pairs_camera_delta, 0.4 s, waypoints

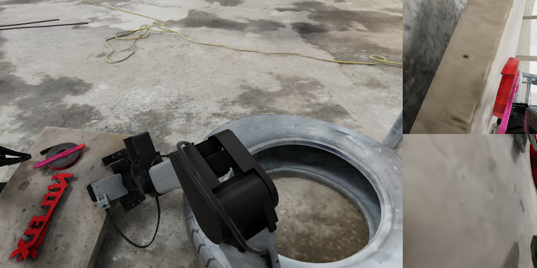R -234 125 766, -71 19 68, -36 -93 -12, 97. L -480 103 787, 77 -6 63, 30 -85 -44, 97. Camera 630, 0 -81 -59

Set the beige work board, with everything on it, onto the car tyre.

R: position x=-16 y=-21 z=-23 rotation rx=+2.6 ry=-7.1 rz=-1.7 grip=-1 | L: position x=+21 y=-26 z=-13 rotation rx=+5.2 ry=+2.4 rz=-1.2 grip=-2
